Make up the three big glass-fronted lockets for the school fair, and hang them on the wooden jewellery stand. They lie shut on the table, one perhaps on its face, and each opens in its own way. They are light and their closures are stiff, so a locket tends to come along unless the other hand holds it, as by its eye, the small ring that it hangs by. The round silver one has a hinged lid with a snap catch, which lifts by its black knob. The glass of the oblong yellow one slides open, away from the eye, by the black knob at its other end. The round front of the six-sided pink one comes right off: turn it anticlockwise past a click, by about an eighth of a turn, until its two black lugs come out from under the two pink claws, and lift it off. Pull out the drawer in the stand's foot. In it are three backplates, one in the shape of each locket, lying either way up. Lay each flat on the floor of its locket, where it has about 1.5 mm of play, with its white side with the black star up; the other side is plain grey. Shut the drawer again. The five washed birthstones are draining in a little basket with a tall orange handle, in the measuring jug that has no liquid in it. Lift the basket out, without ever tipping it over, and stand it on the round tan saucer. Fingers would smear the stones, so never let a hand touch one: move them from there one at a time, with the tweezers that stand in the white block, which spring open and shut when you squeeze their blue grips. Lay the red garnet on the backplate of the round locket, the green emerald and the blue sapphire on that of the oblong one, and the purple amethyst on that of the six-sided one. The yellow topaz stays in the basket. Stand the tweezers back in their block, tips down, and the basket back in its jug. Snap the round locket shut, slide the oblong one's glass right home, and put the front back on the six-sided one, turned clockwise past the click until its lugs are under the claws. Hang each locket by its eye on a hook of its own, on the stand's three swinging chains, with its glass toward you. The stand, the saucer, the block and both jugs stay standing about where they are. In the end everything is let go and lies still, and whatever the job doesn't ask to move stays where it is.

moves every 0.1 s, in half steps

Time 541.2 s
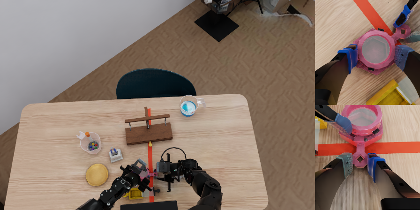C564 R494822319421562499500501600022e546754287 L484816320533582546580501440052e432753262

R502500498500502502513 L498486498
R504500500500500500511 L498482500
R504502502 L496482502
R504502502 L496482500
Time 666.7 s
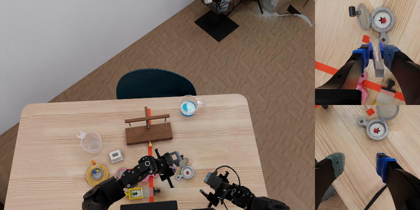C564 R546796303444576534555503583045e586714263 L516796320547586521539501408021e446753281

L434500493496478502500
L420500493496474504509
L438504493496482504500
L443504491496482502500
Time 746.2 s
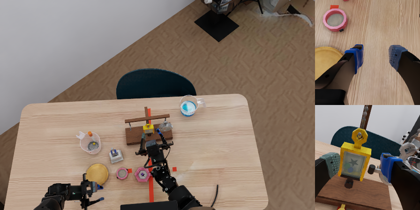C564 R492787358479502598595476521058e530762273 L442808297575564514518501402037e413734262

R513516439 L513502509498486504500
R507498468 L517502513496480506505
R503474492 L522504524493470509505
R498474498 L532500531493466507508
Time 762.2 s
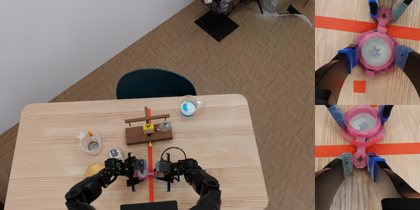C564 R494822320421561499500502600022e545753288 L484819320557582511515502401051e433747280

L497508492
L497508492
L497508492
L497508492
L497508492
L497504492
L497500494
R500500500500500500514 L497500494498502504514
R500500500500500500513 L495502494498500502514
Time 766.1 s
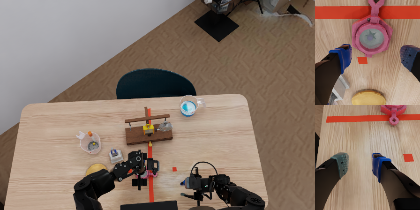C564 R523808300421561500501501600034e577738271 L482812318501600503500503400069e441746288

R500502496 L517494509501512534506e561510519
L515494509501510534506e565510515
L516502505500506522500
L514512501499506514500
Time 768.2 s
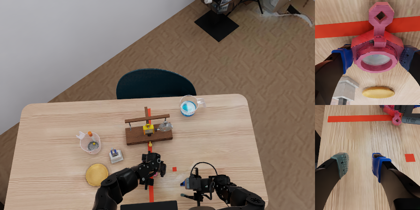C564 R523808300421561500501501600034e577738271 L484823321473596504491502400064e460749289

L502470496
L502438498
L503452506
L495480514
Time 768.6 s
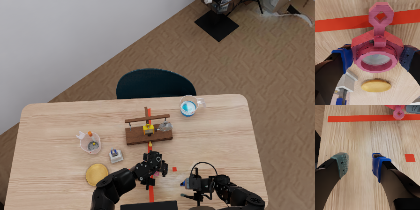C564 R523808300421561500501501600034e577738271 L486816319475597503490500400064e457750289

L491494509
L493494509
L493496509
L495496510
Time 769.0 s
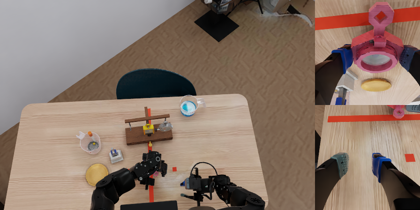C564 R523808300421561500501501600034e577738271 L485816319474597503491500400064e457750289

L497496508
L498496506
hold
hold
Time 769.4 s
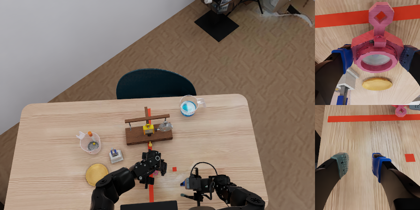C564 R523808300421561500501501600034e577738271 L485816320474596503491501400064e457749289

hold
hold
L499492508508486495490
L497486514517474487490
L493484517519472486490
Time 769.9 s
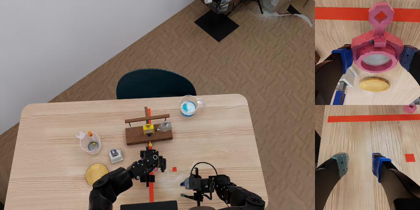C564 R523808300421561500501501600034e577738271 L485813323478597508503509400064e454749289

L489486515517472487490
L491484517517470485490
L495484518519472484490
L493484517519472486490
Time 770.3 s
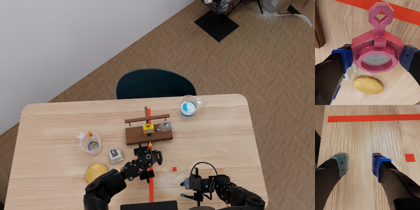C564 R523808300421561500501501600034e577738271 L483809328485597517525521406064e448750287

L493484515517472485490
L495484516517470485490
L495484518519470486490
L495484516519472486490e479498490
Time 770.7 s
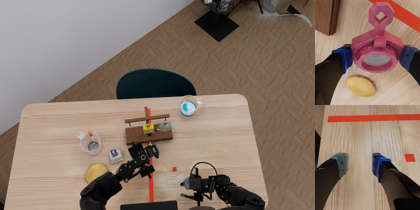C564 R523808300421561500501501600034e577738271 L481805332489595528548529417064e445751284

L495482518519472486490e479498492
L493482517517474487490
L496480520519474486490
L494482520521472486490
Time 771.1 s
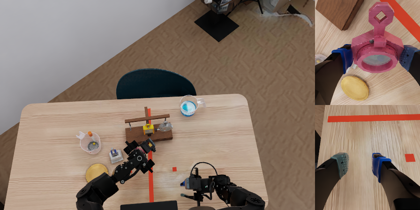C564 R523808300421561500501501600034e577738271 L479801337491592538566534433064e442751283

L495484518519472486490
L495484518519472486490
L497482518519472486490
L497482518519472486490
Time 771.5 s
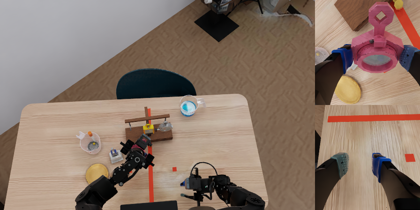C564 R523808300421561500501501600034e577738271 L478797341490587548581535454064e441752280

L498482520521472486490
L498480520521472484490
L501480518519472484490
L503480518519472484490
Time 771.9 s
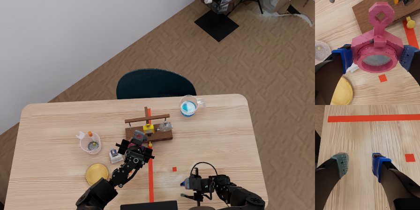C564 R523808300421561500501501600034e577738271 L475793345486581557592531477064e443754278

L504478520521472486490
L502480520521472486490e538522475
L502480520521472486490e546524472
L505494506511482489490
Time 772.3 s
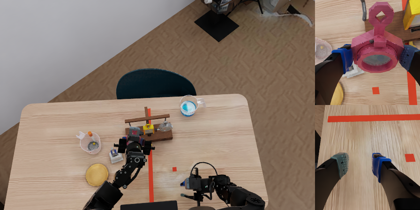C564 R523808300421561500501501600034e577738271 L474789350481574564597526499064e447756275

L510504495502496494490
L506502497
hold
hold
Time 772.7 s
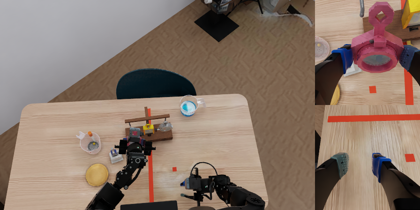C564 R523808300421561500501501600034e577738271 L474789349481574564597524501064e449757274

hold
hold
hold
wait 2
L492498501
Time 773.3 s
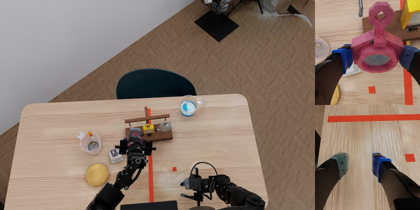C564 R523808300421561500501501600034e577738271 L475789349482574565597523501064e449757274

L486498503
L482498503
L480498502e503506486
L480498500e507508485
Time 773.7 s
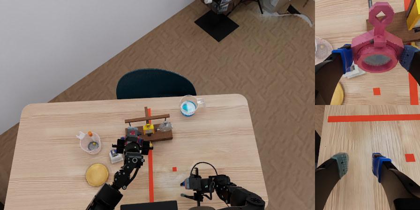C564 R523808300421561500501501600034e577738271 L471789350481574565597524501064e448757273

L484500499
L492500497
L496498500
hold
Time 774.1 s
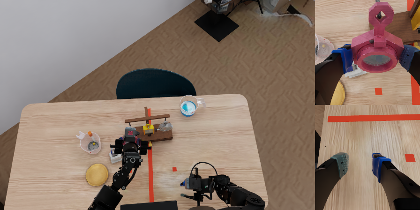C564 R523808300421561500501501600034e577738271 L470789350482574565597523501064e449758271

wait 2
L496508500
L494514500
L493518507504500502490
L493518515506500502490
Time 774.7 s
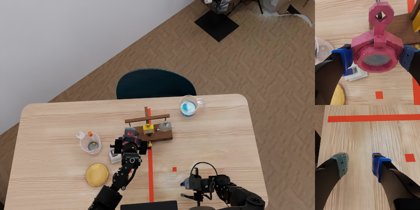C564 R523808300421561500501501600034e577738271 L469790351482572567597524501064e449758271

L494518520514500503490
L499516518520500504490
L501514508512500501490
L501512508514500501490e519508486
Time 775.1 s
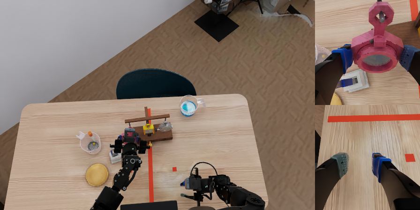C564 R523808300421561500501501600034e577738271 L468793355481563575597526504064e450759269

L499508512522500504490e521508484
L501510510522500504490
L501512508520500502490
L499510510520498502490
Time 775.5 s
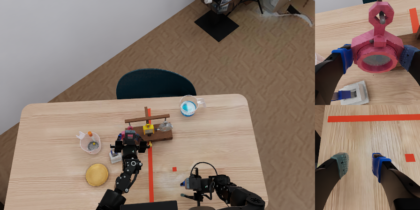C564 R523808300421561500501501600034e577738271 L468793358479549585596527507064e453760267

L499510510520498502490
L503510508514500501490
L502508502
L502504500
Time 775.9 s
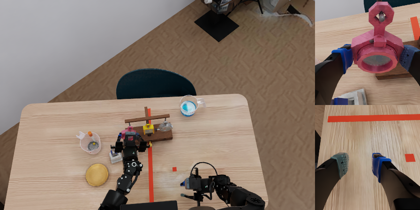C564 R523808300421561500501501600034e577738271 L468794359479541589596527510064e455760267

L502504498
L500504498
L502504498
hold
L502502500500500500514
L500502500500500500513
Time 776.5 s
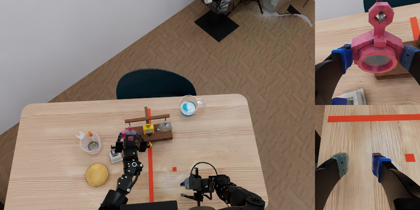C564 R523808300421561500501501600034e577738271 L468794359479541589596527510070e455760267

L500502500500500500512
hold
hold
hold
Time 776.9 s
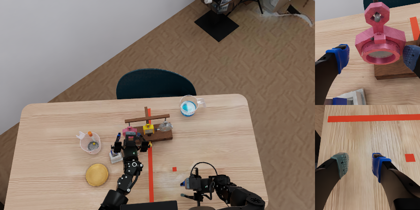C564 R523808300421561500501501600034e577738271 L468794359479541589596527510076e455760267

hold
hold
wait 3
L508476471
L519450443
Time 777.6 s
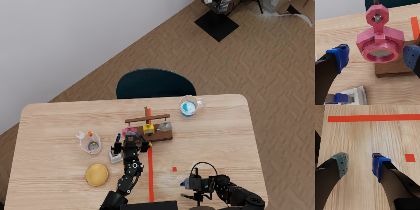C564 R523808300421561500501501600034e577738271 L469791356478541588596527512076e454760265

L528436428
L526442422
L516468451e504504452
L508492479e514502473
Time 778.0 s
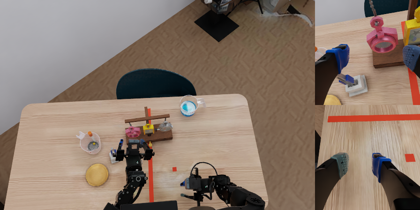C564 R523808300421561500501501600034e577738271 L473781346479540589596528510076e452761256

L499508492
L502502496
hold
hold
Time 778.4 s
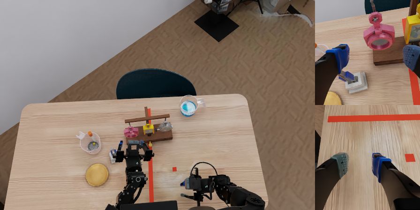C564 R523808300421561500501501600034e577738271 L473782345479541589596527510076e453761255

hold
hold
hold
hold
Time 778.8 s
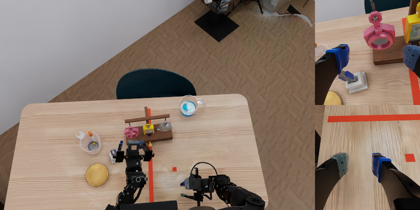C564 R523808300421561500501501600034e577738271 L473782345479541589596527510076e453761255

hold
hold
hold
hold
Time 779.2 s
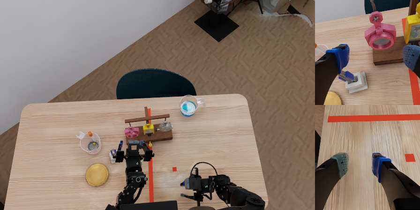C564 R523808300421561500501501600034e577738271 L473782345479541589596527510076e453761255

hold
hold
hold
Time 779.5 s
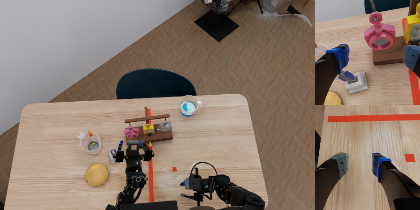C564 R523808300421561500501501600034e577738271 L473782345479541589596527510076e453761255

hold
hold
hold
hold
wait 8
done
